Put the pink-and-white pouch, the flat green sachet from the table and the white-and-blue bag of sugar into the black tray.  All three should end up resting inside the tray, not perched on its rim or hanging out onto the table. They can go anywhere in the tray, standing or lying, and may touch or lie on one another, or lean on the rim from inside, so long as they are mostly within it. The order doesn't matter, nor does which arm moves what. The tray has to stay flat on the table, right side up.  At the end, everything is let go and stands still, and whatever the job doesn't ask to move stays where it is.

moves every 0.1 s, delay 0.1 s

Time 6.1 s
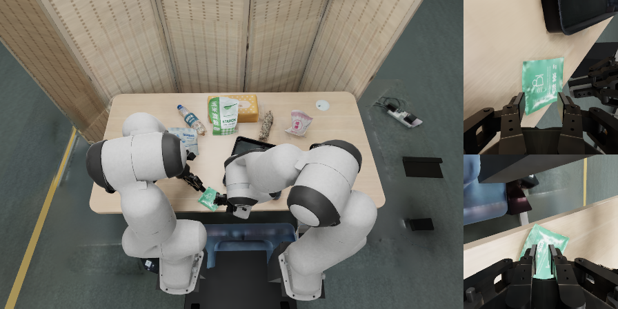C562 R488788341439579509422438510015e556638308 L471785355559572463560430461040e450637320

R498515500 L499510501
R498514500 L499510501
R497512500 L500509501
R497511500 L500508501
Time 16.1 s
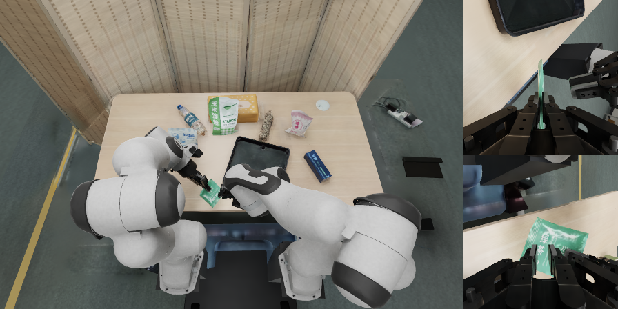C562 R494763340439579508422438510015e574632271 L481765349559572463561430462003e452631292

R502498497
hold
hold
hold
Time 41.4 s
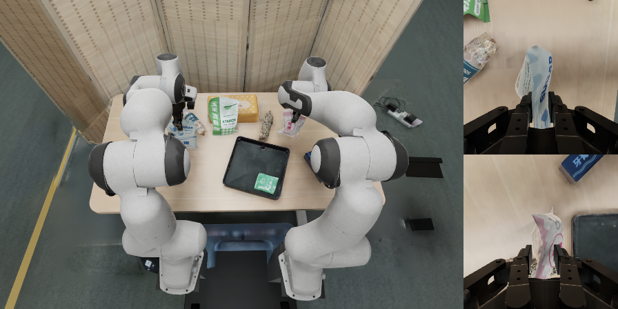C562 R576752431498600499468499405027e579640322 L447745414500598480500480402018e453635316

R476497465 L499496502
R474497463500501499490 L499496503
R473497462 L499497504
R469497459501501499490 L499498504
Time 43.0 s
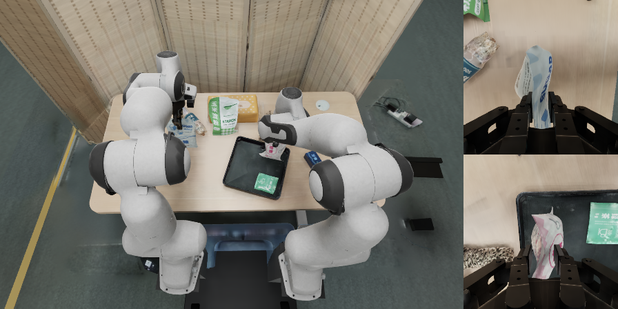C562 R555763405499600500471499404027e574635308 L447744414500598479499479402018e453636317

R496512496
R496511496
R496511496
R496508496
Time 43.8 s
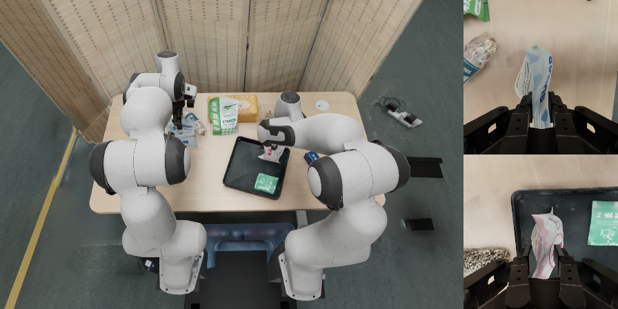C562 R554767405498600499470499405027e574636311 L447744414500598479499479402018e453636317

R498501497
R499501497
R501500498
R502500499
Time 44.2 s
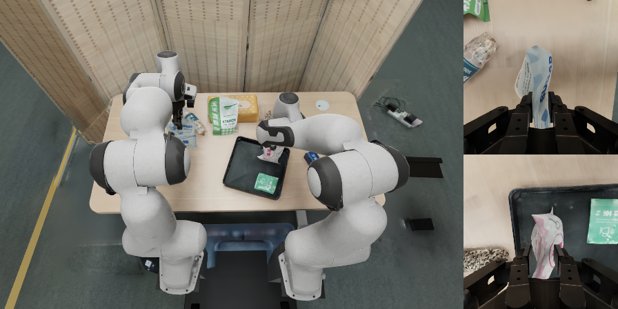C562 R553768404498600499469499405027e574636311 L447744414500598479499479402018e453636317

R503499499
R503499499
R503499499
R503499499
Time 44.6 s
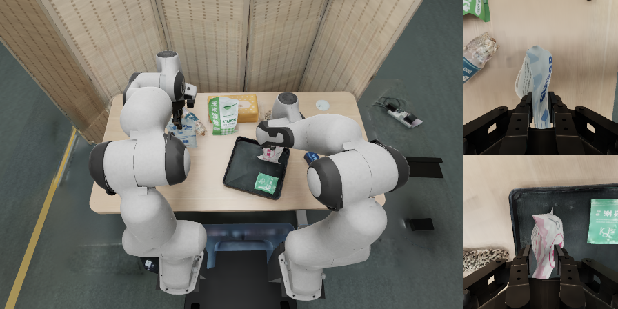C562 R553768404499600500469499405027e574635311 L447744414500598479499479402018e453636317

R502499499
hold
hold
hold
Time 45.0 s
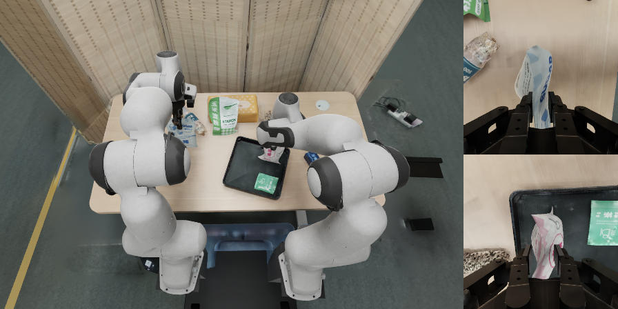C562 R554768404499600500469500405027e574635311 L447744414500598479499479402018e453636317

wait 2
R499500500500499500540
R500500500500499500540
R500500501500499500540
R500500500500499501540
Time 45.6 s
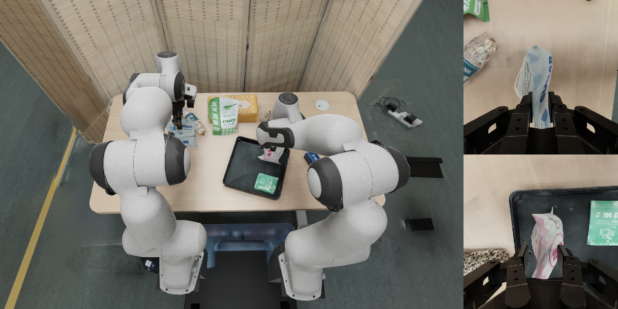C562 R554767404500600500469500405041e574635311 L447744414500598479500479402018e453636317

R500501500499499501539
R500502500499499501531
R500502499499500501522
R500502499499500501513
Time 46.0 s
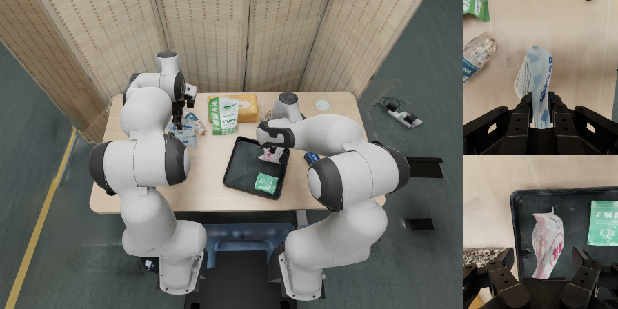C562 R554767404500600500470500405077e574635310 L447744414500598479500479402018e453636316

hold
hold
hold
hold
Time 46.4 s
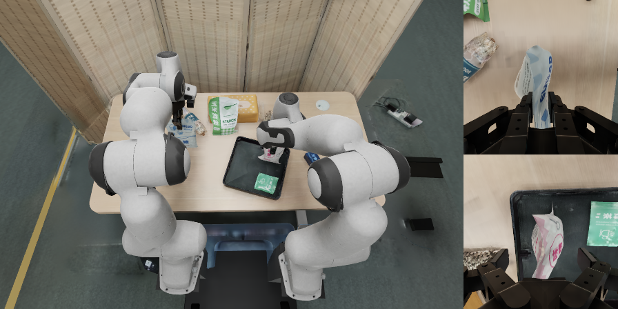C562 R554767404499600500470500405085e574635310 L447744414500598479500479402018e453636316

hold
hold
hold
hold
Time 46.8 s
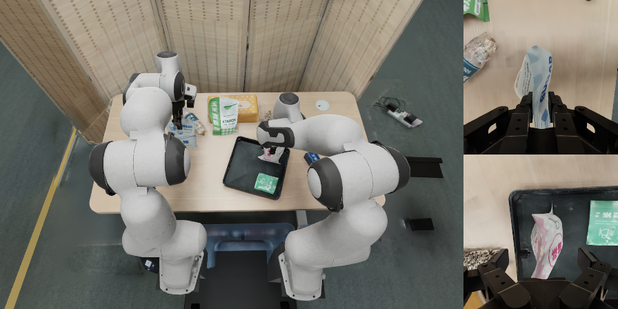C562 R554767404499600500470499405085e574635310 L447744414500598479500479402017e453636316

L515501495
L529501490
L533501489
R500488502 L540501487500501499490
R500476502 L543501485
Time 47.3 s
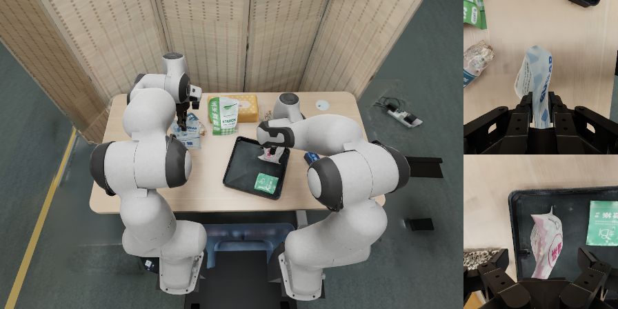C562 R554768404499600499470499405085e574635310 L453744412499598478499478402017e454635315

R500465502 L546501484
R500468501 L535501488
R503462499 L537501488501500498490
R505458497501501499500 L539501488
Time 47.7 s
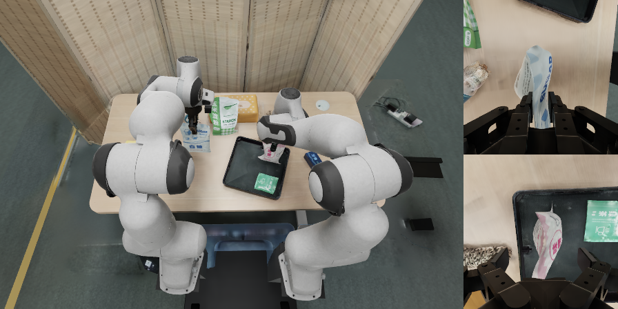C562 R554761405499600499470499405085e574634307 L465744408498597478498478403017e456634313

R508452497 L545501486
R506461497 L537501489
R517467495 L539501488
R528474492 L540501487501500497490
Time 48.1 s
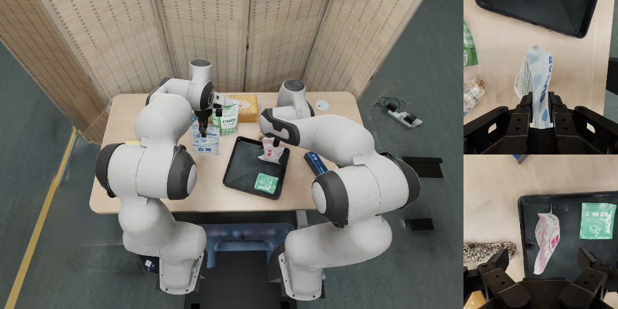C562 R556750404499600500469499405085e575633300 L475745405497598478498478403017e457634311

R538476491 L545501485501500497490
R531482492 L536501489
R532484490 L539501488
R534485488 L541501487501499497490
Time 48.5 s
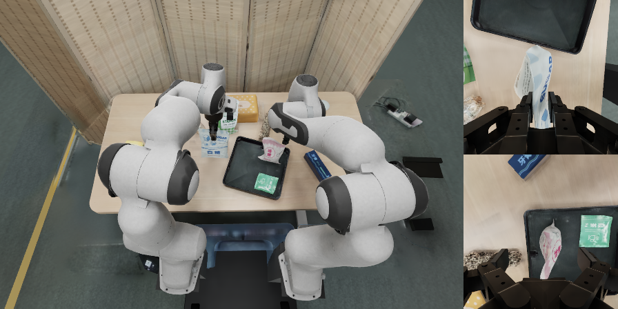C562 R565745404499600500469499405085e576632296 L486745401497598478496478402017e459634309

R539485486 L546501485500499497490
R531488487 L537501489
R533488486 L539500488
R534488485 L541501488
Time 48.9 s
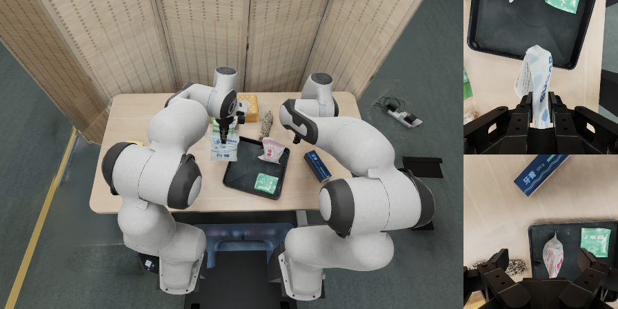C562 R576741403499600499469499405085e577631293 L497745397497598479496479402017e461634308

R540487484 L546501487500499497490
R531489486 L538501490
R534488486 L539508490
R536488486 L539514491500499497490
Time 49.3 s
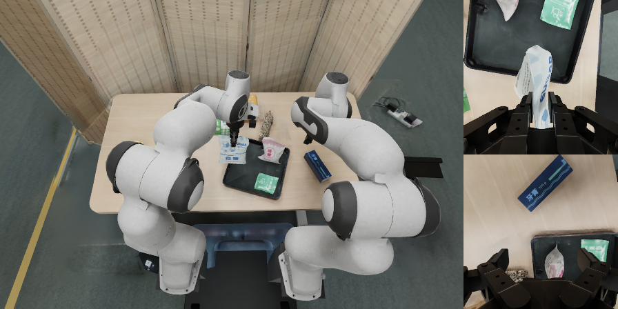C562 R586739401498600499468499405085e579631290 L507745393497598479496479402017e462634308

R538488486 L541518491499499497490
R532489487 L535518493499499497490
R529489488 L527522496498499497490
R525490490 L519524499498499497490
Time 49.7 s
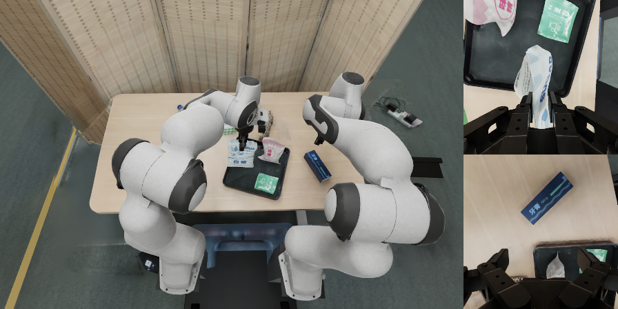C562 R596736399497600500468499405085e580631288 L516748390497598480495480402017e464634309

R523490491500499497500 L514525501498499497490
R521490492499499497500 L512524502498499497490
R519491493499499497500 L512521501499499497490
R517491494499499497500 L512518501
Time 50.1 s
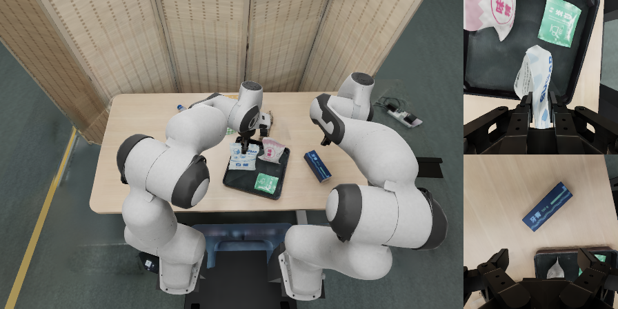C562 R602735397497600500468499405085e580631286 L518754390497598480495480402017e466635312

R515491495500499497500 L511515500
R515491495500500497500 L511514500
R515491495499500497500 L511513500
R514491495499500497500 L511513501
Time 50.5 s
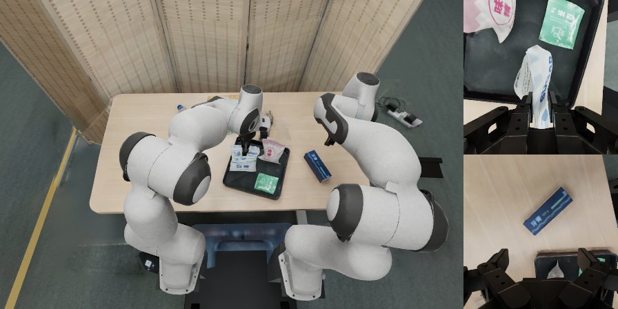C562 R605734397497600500468499405085e580631286 L519758390498598480495480402017e466636314

R512492496499499497500 L510511501
R509493497499499497500 L509509501
R507494497499499497500 L508506501
R506495497499500497500 L508505501
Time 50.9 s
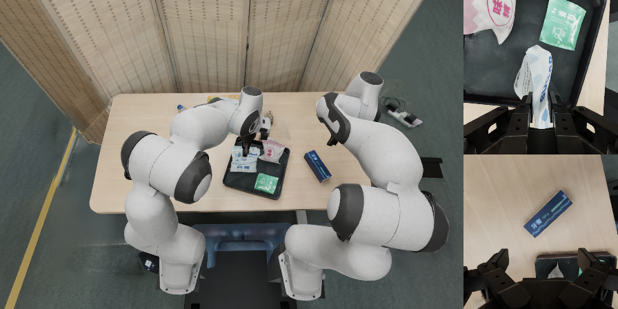C562 R607733396496600500469499405085e581631286 L519760390498598480495480402017e467636315

R506495497499500497500 L508504502
R506495497499500497500 L508504502
R505495498 L507504501
R503496498 L506503501
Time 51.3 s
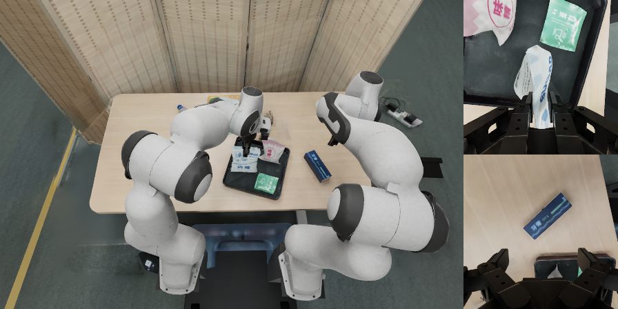C562 R608733396498600499469499405085e581631286 L520760390499598480495480402017e467636316

R501498499 L504502502
L502501502
L501501502
L501501502
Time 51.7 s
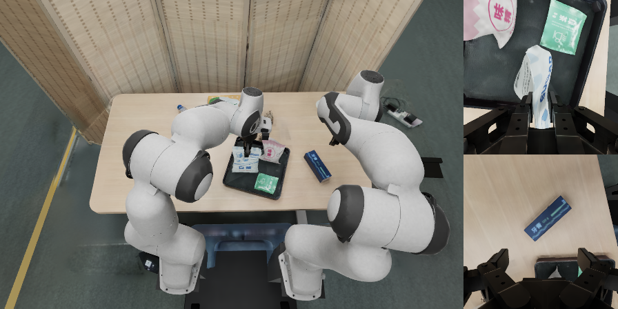C562 R608731396499600499469499405085e580631285 L521761390500598480495480402017e467637316

hold
hold
hold
hold
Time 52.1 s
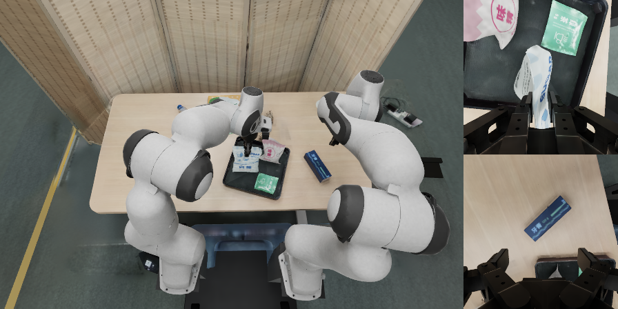C562 R608732396499600499469499405085e580631285 L521761390500598480496480402018e467637317

hold
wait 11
L499501499499500501540
L499501499499500501540
L499501499500500501540
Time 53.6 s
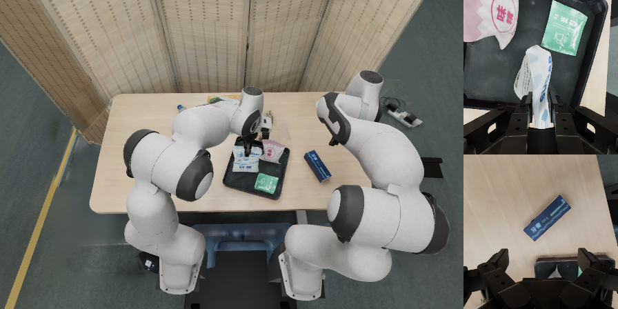C562 R608732395499600499469499405085e580631285 L521761390500598479496479402023e467637317

L499500500500500500540
L499498501501500500540
L500496501501500500539
L500497501501500500529
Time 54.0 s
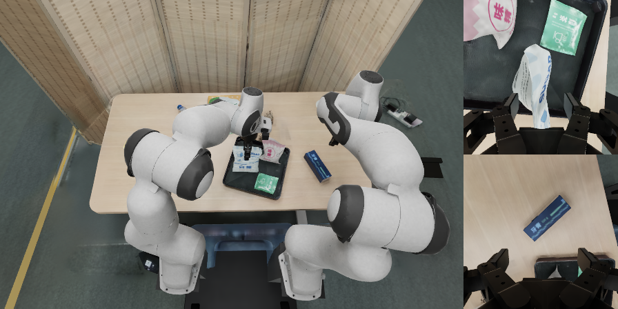C562 R608732395499600499469499405085e580631285 L521762390500598478495478402061e468637318

L499497500501500500520
L499498499501500500510
L499498499
L499498499
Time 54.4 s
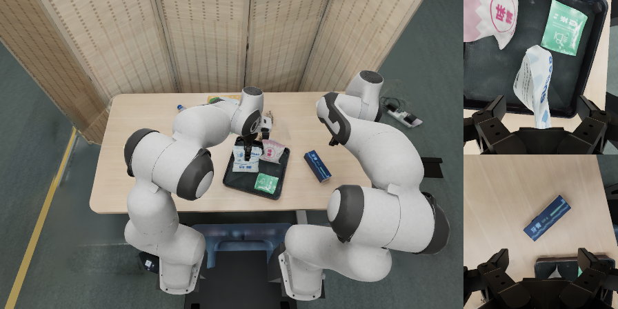C562 R608732395499600499469499405085e580631285 L521761390500598479495479402085e468637317

L499498499
L499499499
L499500498
L498501498
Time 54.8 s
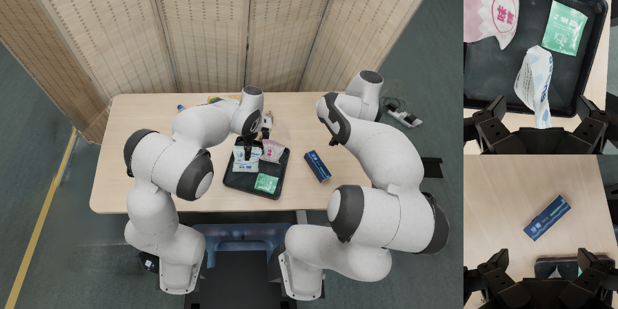C562 R608732395499600499469499405085e580631285 L521761391500598479495479402085e467637317

L498501498
L499501498
L499486501
L500472505
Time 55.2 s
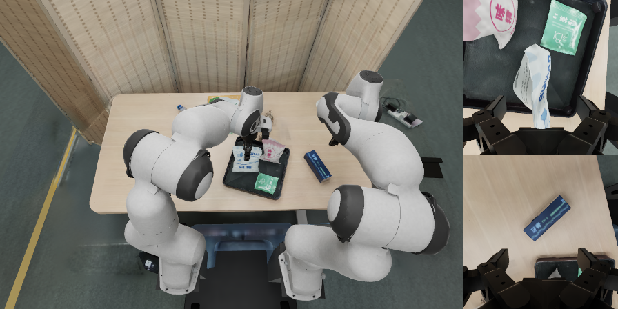C562 R608732395499600499469499405085e580631285 L521761390500598479495479402085e467637316

L501454508
L501440511
L502433513
L502432514
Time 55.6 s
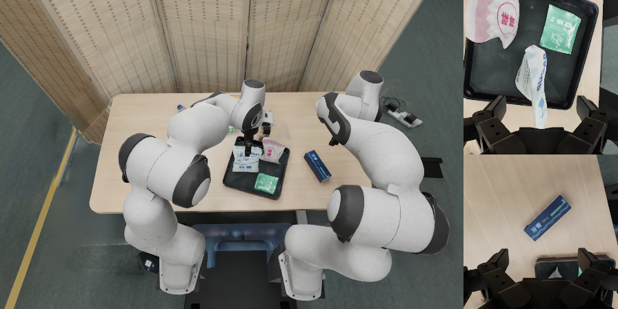C562 R608732396499600499469499405085e580631285 L521749392499598480495480402085e466635312

L501452511
L501474508
L501492505
L501501503497499499500
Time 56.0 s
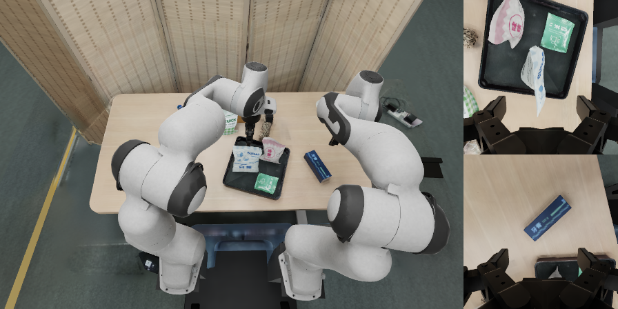C562 R608732396499600499469499405085e581631285 L521734394499598482495482402085e464634307

L501503503497499499500
L501503503
L502502503
L503501503
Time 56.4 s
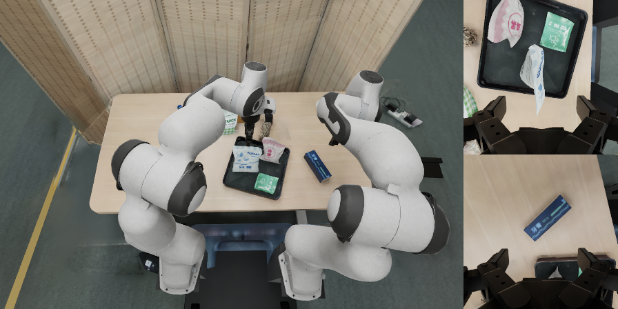C562 R608732396499600499469499405085e581631285 L521735394499598481496481402085e464634308

L504500503
L503499502
L502499500
hold
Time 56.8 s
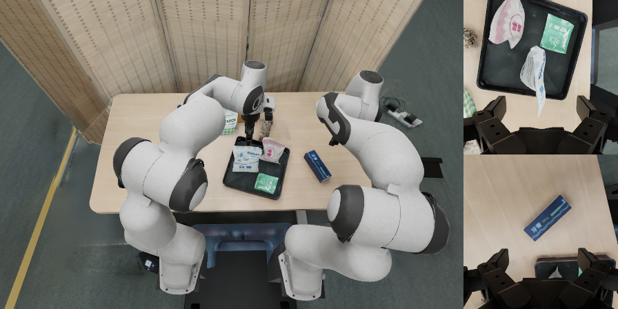C562 R608732396499600499469499405085e581631285 L521735395500598479496479402085e465634309

hold
hold
hold
hold
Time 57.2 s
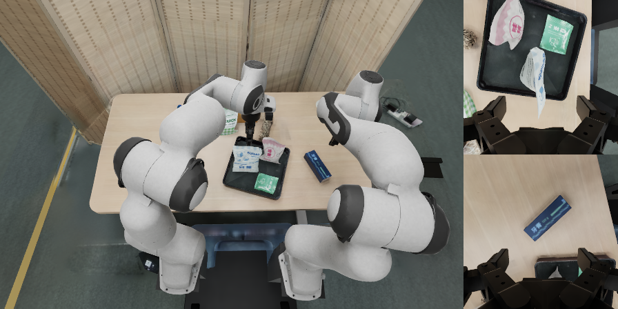C562 R608732396499600499469499405085e581631285 L522735395500598479495479402085e465634310

hold
hold
hold
hold
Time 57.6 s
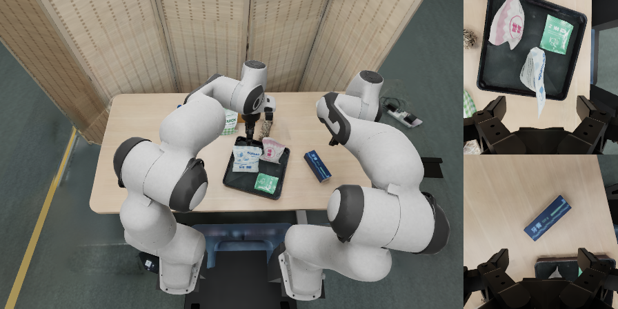C562 R608732396499600499469499405085e581631285 L522735395500598479496479402085e465634310

hold
hold
hold
hold
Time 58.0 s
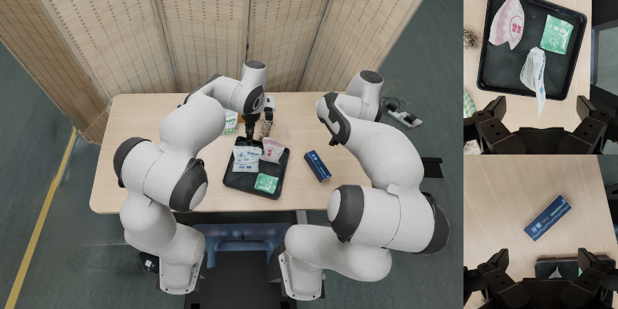C562 R608732396499600499469499405085e581631285 L522735395500598479496479402085e465634310

done
